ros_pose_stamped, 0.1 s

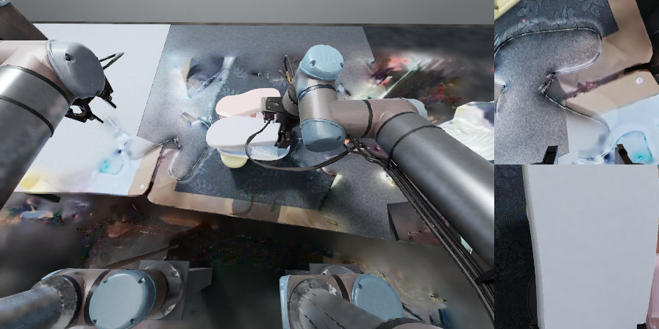R 465 -90 198, 14 14 -98, 99 0 14, 73. L 461 419 307, 14 1 -99, -87 48 -12, 50. Camera 78 3 764, 44 1 -90, 2 -100 0
right_pose: {position: {x: 0.4652, y: -0.0899, z: 0.1984}, orientation: {x: -0.700, y: -0.707, z: -0.099, w: 0.002}}
right_gripper: {position: 0.0726}
left_pose: {position: {x: 0.4606, y: 0.4192, z: 0.3070}, orientation: {x: -0.509, y: 0.858, z: -0.032, w: 0.062}}
left_gripper: {position: 0.0504}

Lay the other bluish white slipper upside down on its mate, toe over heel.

right_pose: {position: {x: 0.4642, y: -0.0899, z: 0.1780}, orientation: {x: -0.700, y: -0.706, z: -0.102, w: 0.000}}
right_gripper: {position: 0.0329}
left_pose: {position: {x: 0.4606, y: 0.4193, z: 0.3069}, orientation: {x: -0.509, y: 0.858, z: -0.032, w: 0.063}}
